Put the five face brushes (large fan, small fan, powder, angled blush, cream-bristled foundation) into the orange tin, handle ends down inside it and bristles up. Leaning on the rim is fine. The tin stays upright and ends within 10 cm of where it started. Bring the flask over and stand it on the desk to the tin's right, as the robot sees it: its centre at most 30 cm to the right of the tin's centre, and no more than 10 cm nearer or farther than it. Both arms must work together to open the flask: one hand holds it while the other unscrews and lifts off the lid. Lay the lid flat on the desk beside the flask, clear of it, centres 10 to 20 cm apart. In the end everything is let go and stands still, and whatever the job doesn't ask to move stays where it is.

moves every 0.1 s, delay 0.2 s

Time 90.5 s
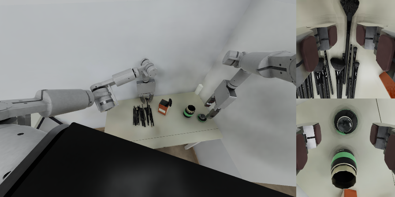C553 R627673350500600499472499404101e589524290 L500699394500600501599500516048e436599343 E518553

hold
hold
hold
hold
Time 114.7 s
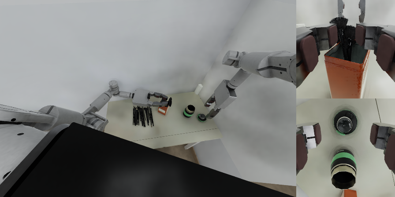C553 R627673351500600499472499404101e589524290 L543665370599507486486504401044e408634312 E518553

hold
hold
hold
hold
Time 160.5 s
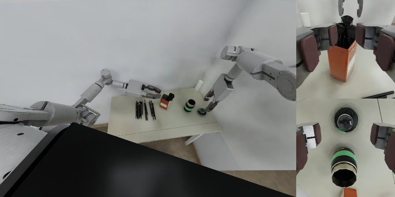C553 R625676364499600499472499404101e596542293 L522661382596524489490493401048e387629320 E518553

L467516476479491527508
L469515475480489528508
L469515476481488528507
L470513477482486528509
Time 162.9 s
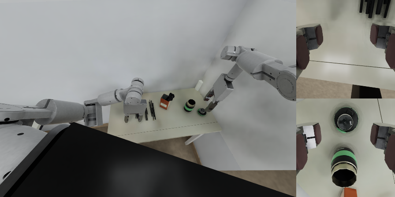C553 R625676364499600499471499404101e596542293 L466698338481598498598519511100e413625328 E518553

L500507501
L500509504e504511487
L500510508e506512485
L501507508
L499501512
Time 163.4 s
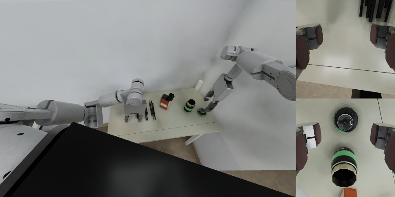C553 R625676364499600499471499404101e596542293 L466700340481598499598519510100e414626326 E518553

L498499514
L498499515e505503495
L498500515e507504493
L500500512
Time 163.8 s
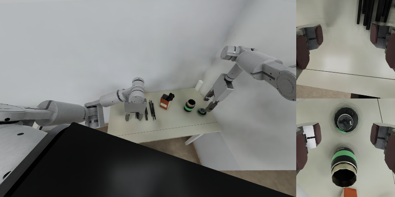C553 R625676364499600499471499404101e596542293 L465701345481598498598519511100e414627326 E518553

L498500514
L498499515
L499499515
L498499516e504498501
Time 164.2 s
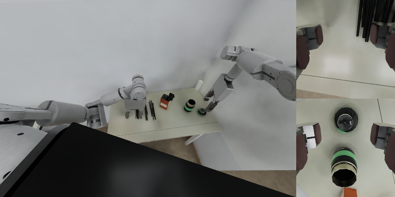C553 R625676364499600499471499404101e596542293 L465702350481598498598519510100e416627325 E518553

L498499516e505498500
L499500514
L499500514
L499499515
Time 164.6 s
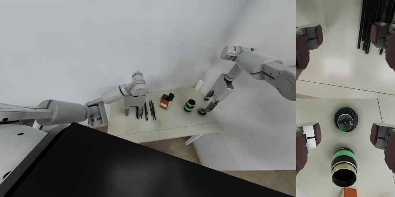C553 R625676364499600499471499404101e596542293 L463702357481598498598519511100e416625327 E518553

L498499515
L498499515
L498499513
L499499511
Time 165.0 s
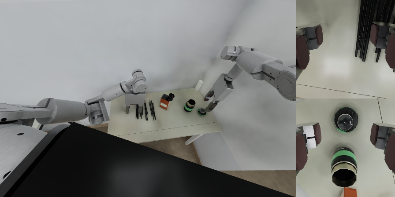C553 R625676364499600499471499404101e596542293 L464702363481598498598519510100e416623329 E518553

L500495505
L500491501
L502487504500499499500
L503483509500499498500
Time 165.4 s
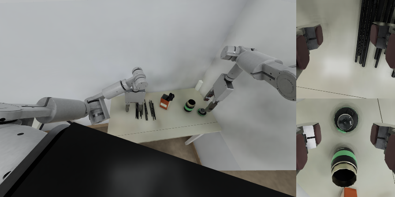C553 R625676364499600499471499404101e596542293 L463701366481598498598519511100e416620331 E518553

L507489528500500496483
L511496544501500494483
L511498554502499493483
L513499558502500492481
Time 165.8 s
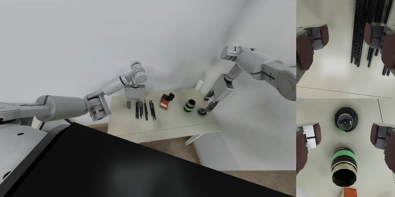C553 R625676364499600499471499404101e596542293 L466696374486599498598514511081e417616335 E518553

L511500556501500493487
L510500551501499493485
L507506534501499496495
L504513519501499498500
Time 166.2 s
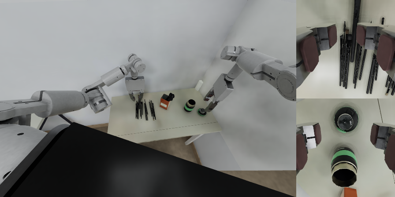C553 R625676364499600499471499404101e596542293 L471697397497600500599503511048e416607342 E518553

L501513508
L499511502
L500506500
hold
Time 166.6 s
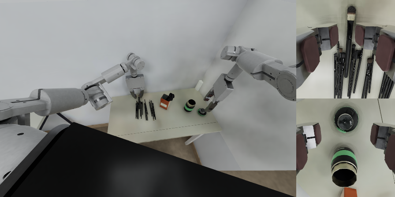C553 R625676364499600499471499404101e596542293 L472701405501600502599499512044e417604343 E518553

hold
hold
hold
hold
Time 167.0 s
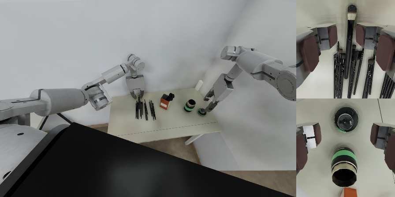C553 R625676364499600499471499404101e596542293 L472702405501600501599499512045e417604343 E518553

hold
hold
hold
hold
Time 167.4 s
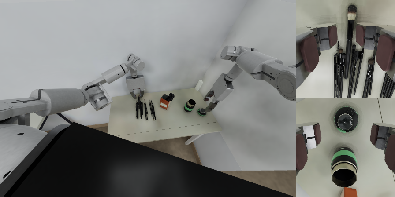C553 R625676364499600499471499404101e596542293 L472702405501600501599499512044e417604343 E518553

hold
hold
hold
hold
